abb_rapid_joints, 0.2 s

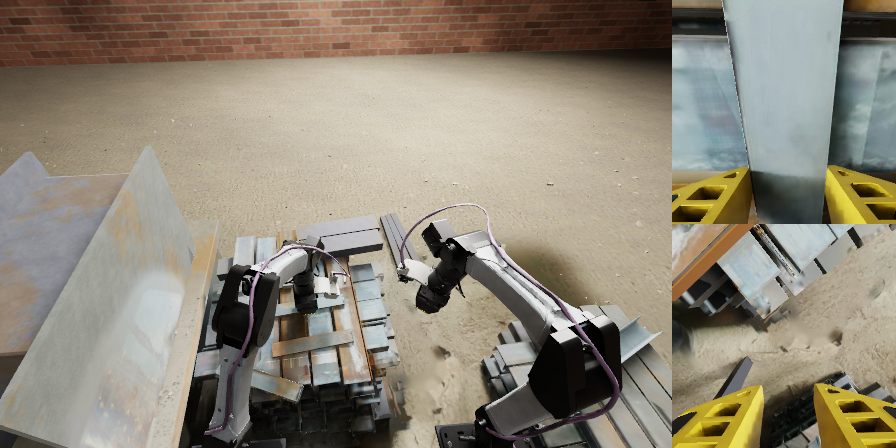R joints 14 88 76 -70 -8 -43, 282 -185 164, 10 18 -98, 85 -53 -1, 29. L joints -22 126 93 -57 0 61, 382 123 16, 0 -1 -100, -99 -12 1, 39. Camera -110 63 858, 70 -4 -71, -7 -100 -1
T_ROB_R: MoveAbsJ [14.0,88.2,76.2,-69.9,-8.4,-43.0], vmax, fine, tool0;
T_ROB_R: g_MoveTo 28.6;
T_ROB_L: MoveAbsJ [-22.3,126.2,92.9,-56.9,0.4,60.6], vmax, fine, tool0;
T_ROB_L: g_MoveTo 38.9;

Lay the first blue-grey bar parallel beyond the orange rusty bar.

T_ROB_R: g_MoveTo 28.1;
T_ROB_L: MoveAbsJ [-22.4,126.2,92.9,-56.9,0.3,60.6], vmax, fine, tool0;
T_ROB_L: g_MoveTo 58.7;
